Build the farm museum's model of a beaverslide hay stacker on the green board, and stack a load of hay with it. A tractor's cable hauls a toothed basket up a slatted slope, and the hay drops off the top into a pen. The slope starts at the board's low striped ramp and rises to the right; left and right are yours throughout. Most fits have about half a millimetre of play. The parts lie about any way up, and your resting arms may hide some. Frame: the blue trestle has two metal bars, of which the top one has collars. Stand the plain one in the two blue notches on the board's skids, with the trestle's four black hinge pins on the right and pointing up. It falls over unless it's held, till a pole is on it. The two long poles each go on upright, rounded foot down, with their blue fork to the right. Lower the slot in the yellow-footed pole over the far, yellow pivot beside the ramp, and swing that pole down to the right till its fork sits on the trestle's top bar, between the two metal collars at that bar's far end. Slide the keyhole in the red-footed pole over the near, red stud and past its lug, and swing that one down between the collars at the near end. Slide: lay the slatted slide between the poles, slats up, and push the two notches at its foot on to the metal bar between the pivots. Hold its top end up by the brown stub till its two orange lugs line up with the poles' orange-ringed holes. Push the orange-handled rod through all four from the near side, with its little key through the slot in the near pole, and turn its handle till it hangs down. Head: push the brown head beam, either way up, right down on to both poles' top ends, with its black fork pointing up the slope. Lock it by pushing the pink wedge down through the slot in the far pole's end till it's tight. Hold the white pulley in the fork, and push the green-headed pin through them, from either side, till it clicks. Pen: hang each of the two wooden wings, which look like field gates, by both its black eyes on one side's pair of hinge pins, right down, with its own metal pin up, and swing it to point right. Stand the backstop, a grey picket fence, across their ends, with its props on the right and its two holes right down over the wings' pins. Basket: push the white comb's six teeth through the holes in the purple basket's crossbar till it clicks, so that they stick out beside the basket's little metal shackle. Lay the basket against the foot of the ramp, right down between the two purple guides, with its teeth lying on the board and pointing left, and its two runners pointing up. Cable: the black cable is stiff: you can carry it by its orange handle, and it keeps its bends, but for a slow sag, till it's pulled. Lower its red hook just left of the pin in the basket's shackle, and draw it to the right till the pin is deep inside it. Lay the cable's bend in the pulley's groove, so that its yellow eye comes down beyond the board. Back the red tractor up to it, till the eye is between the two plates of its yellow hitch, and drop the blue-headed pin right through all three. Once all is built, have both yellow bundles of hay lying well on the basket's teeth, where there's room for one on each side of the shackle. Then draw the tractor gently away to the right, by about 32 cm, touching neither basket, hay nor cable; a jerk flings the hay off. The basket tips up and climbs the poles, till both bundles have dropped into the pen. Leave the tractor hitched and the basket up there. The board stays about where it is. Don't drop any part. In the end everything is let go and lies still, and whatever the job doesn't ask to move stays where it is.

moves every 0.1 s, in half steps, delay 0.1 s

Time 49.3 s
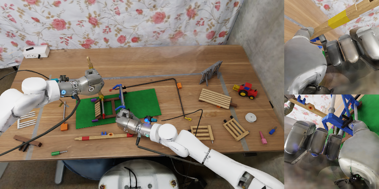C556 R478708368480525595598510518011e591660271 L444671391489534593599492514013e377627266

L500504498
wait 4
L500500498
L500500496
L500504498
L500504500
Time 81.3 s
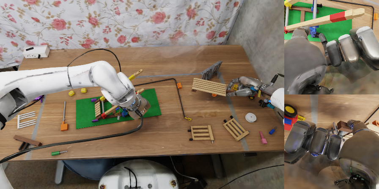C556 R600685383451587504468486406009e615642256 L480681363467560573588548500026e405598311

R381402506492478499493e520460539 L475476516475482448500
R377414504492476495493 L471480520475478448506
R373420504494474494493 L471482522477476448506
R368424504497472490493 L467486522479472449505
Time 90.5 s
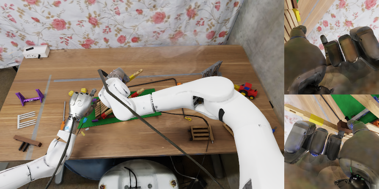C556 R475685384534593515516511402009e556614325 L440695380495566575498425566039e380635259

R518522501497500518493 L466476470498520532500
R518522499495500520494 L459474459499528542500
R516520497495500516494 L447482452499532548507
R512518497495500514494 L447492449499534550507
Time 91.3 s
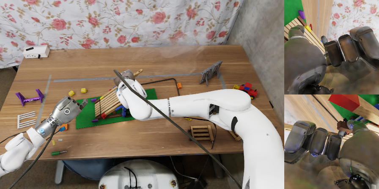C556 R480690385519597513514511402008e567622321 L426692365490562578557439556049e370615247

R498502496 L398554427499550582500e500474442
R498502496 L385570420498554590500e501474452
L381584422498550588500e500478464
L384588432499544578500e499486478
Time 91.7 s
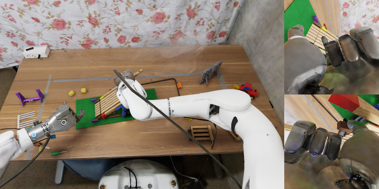C556 R480690385519597513514511401008e567622321 L415703353488555582590471533050e370613241

L418568461499524548500
L461550477500516528500
Re502512494 L479542481499512520500
Re502514494 L485532485497508514500e507538480
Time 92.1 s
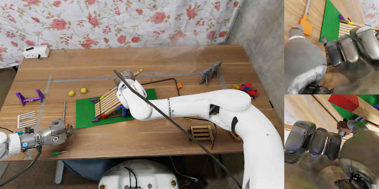C556 R480690385519597513514510402008e567623321 L403714347486552584598497519050e370614239

L492516493500504506500e507534478
L496500504
L495494508
hold
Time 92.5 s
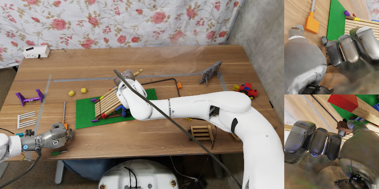C556 R480690385519597513514510401008e568624320 L403716346486552584599499517050e371618237

hold
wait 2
L499506510500502500493
L499512516500502500493
L497514520
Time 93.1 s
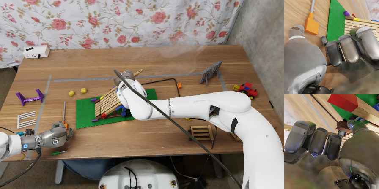C556 R480690385519597512514510401008e568624320 L402717348487552584599499516045e372620237

L497512516e514546497
L497508512500502498500e514542495
L497502514
L493502518
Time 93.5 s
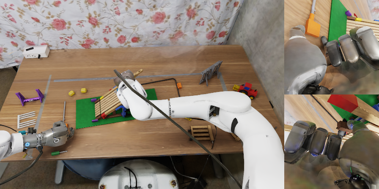C556 R480690385519597512514510401008e568624320 L402719350488552585599498515045e374627237

L497508512500500500494
L497508510498500500494
L498506506498500500460
L500502502500500500462
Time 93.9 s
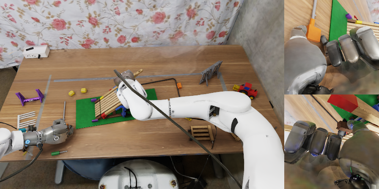C556 R480690385519597512514510401008e568624320 L402720352488552584599498515030e375629239

L500502498500500500473
L500502498500500500473
L500502498500500500473
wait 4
L500480500
L500458500
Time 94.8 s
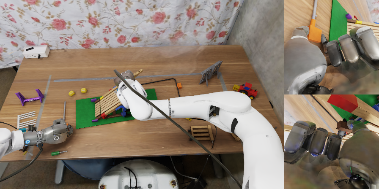C556 R480690385519597512514510401008e568624320 L401720352488553584599498515030e374627239

L510430501
L520418499502500496490
L553406485505500488490e495476454
L578398473505500482490e504500432
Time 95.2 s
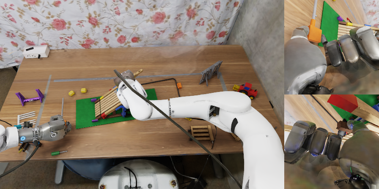C556 R480690385519597512514510401008e568624320 L406706350489553584599495516030e372620234

L598394466508500476490
L606394469510500475490
L617418459510500473490
L625432456510500471490
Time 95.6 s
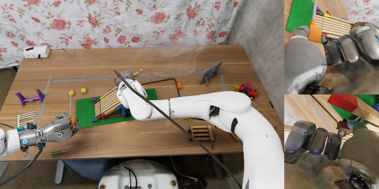C556 R480690385519597512514510401008e568624320 L426688343497550587596477517030e375623221

L633456450508500466490
L640474449508500466490
L642508445506500466490
L642528445506500466490
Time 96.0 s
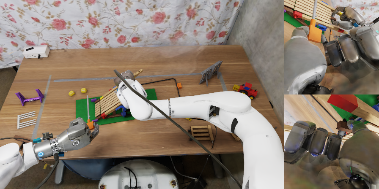C556 R480690385519597512514510401008e568624320 L451683334506544590588455516030e381631212

L627546450504500468490
L615554455504500470490
L586558465501500478490
L568554472501502484490
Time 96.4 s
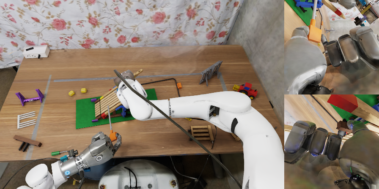C556 R480690385519597512514510401008e568624320 L473693325513539591578439515030e390642208

L543538487501502490490
L529528492501500492490
L514510499
L506502498
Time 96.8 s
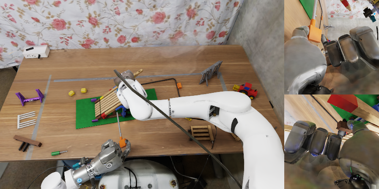C556 R480690385519597512514510401008e568624320 L479700323515538591575435514030e396648207

L502496502
L502496502
L502496502
L502496502
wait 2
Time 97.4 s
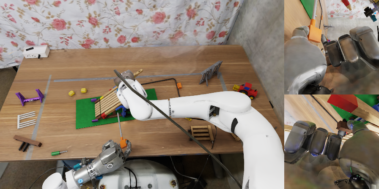C556 R480690385519597512514510401008e568624320 L479699323515537592575435514030e397649208

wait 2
R500500502 L498498506500502498490
L495498512500506496490
R502500502 L493500514500506498490
L493504508
L496502502
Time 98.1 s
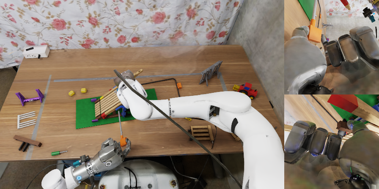C556 R480690385519597512514510401008e568624320 L479699325519536591574434511030e396650210

hold
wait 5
L499500508
L499500516500500496490
L499498514
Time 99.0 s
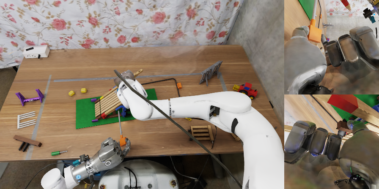C556 R480690385519597512514510401008e568624320 L478699326519537591574433511030e396650211

L499500508
L500500506
L499500508
L501500508e489498513
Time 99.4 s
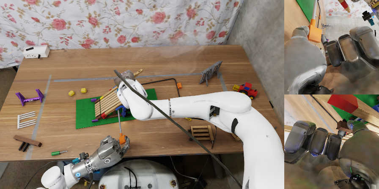C556 R480690385519597512514510401008e568624320 L477699328519536591573433511030e396651212

L501500508e489496515
L499500508
L499500508
L499500508
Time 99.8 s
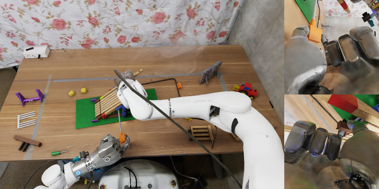C556 R480690385519597512514510401008e568624320 L477698329520536591573433511030e395651214

L499502508
L499502510
L500502506
hold
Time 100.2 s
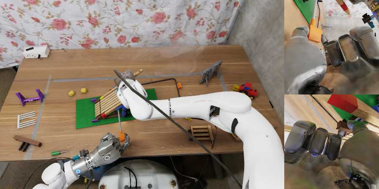C556 R480690385519597512514510401008e568624320 L477699330520536591573433511030e395651215

hold
hold
L502500506
L499500512
L499500514
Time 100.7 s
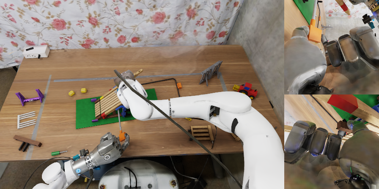C556 R480690385519597512514510401008e568624320 L477699331520536591573433511030e395651216

L499500514
L499500514
L497500514
L497500514
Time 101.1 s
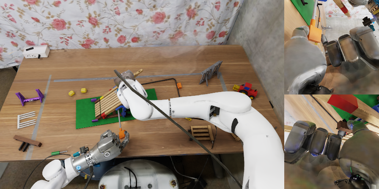C556 R480690385519597512514510401008e568624320 L477699334520536591573433511030e395652218

L497500514
L497498514e491498513
L495496512e491496509
L493496510
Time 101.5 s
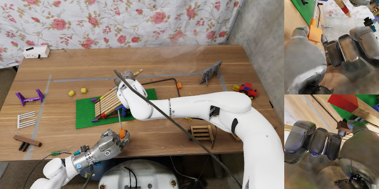C556 R480690385519597513514510402008e568624320 L477700334521537591573433511030e395652219

L493496510
L493496510
L493496510
L493496510
L495496508
L495496508
L496496506
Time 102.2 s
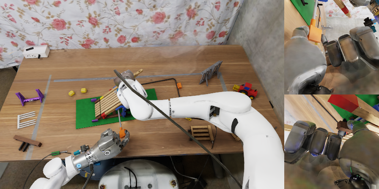C556 R480690385519597513514510402008e568624320 L477699336520536591573433511030e394652220

hold
L502502496
L502502496
L502502496
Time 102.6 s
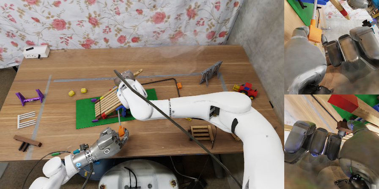C556 R480690385519597513514510402008e568624320 L476699336519536591573433511030e394653220

L502502496
L502502496
L502502496
L502502496
hold
L499500512
L496500526
L494500538
L487494547
L483492551502494500490
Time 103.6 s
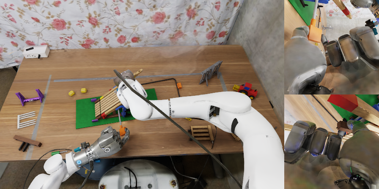C556 R480690385519597513514510402008e568624320 L476699340521537591573433511030e395654223

L489496541
L491498540
L494500538e496502534
L494500526e492498526
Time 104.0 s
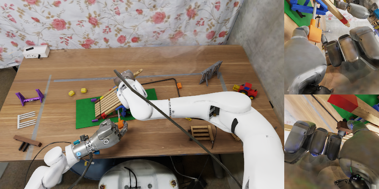C556 R480690385519597513514510402008e568624320 L474699347520536591573432511030e395655228

L497500518
L497500516
L497500518
L497498520
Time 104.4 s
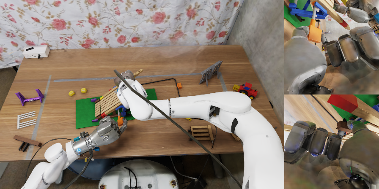C556 R480690385519597513514510402008e568624320 L474699350520536591573433511030e395655231

L495498520
L495498520
L495498520
L497498520
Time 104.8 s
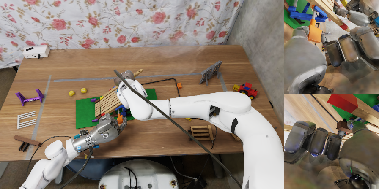C556 R480690385519597513514510402008e568624320 L474699352520537591573433511030e395656234

L495498518e495496516
L495498514e493496512
L497498508
L498498506
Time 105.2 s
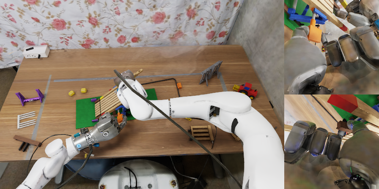C556 R480690385519597513514510402008e568624320 L473699354520536591573433511030e394655235

L498498506
L498498506
L498498504
hold
hold
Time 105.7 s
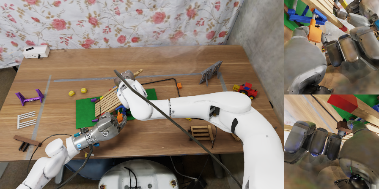C556 R480690385519597513514510402008e568624320 L473699354519536591573433511030e394655235

hold
R500500500500500500518
R500500500500500500518
R498500500500500500513
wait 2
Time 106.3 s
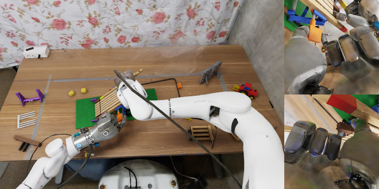C556 R480690385519597512514510401022e568624320 L473699354519536591573433512030e394655235

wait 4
R496480498
R492464495
R488452495 L500502502
R488456497
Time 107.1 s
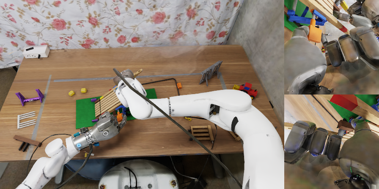C556 R479686384520597512514509401022e567621321 L473699354519536591573433512030e394655235

R490464497 L500500504
R492470497
R492476497
R492478499 L502502502
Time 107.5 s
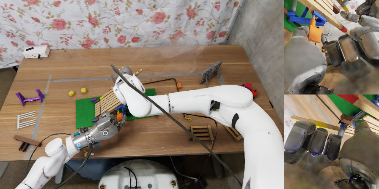C556 R478681383520597512514509401022e567618323 L473699355519536591573433511030e394655236

R494480500 L502502502e493494510
R496486500 L502502506e491494511
R496492500 L500502506
R498496500 L497500508
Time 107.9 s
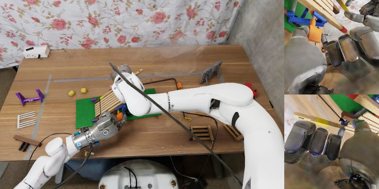C556 R478679383519597512514510401022e566617323 L473699356519536591573433511030e393655237

R498496502 L497500510
R498496502 L500500506
R498496502
hold
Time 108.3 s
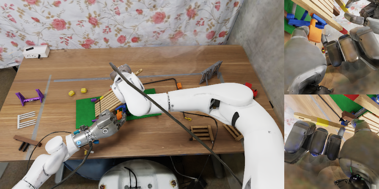C556 R478678383519597512514510401022e568617323 L472699357519536591573433511030e393655238

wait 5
R516486495500500506500 L500500504
R535472490497500512500 L497500508
R578458479494504524500 L497500512
R604448469494504534500 L497500512
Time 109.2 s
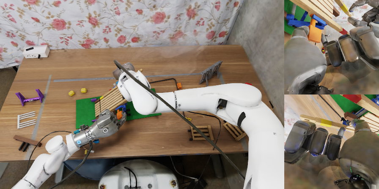C556 R484673381511599511513510401022e579617318 L472699358519536591573433512030e394655239

R627450464493510540500 L499500510
R633454460493512542500 L499500510
R639464459495518542505 L500500506
R645466461497522540505
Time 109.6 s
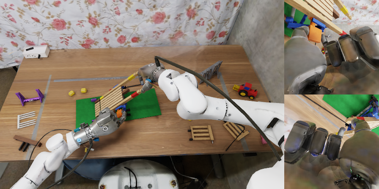C556 R508664374482598506503506400024e608616297 L472699360519536591573433512030e394656241

R647476461496526534505 L500500500500500494490
R651480466498530530500 L498500502503500488490e503504508
R655488466498534528500 L498502502503500492490e499498510
R662498446492538536500e511616266
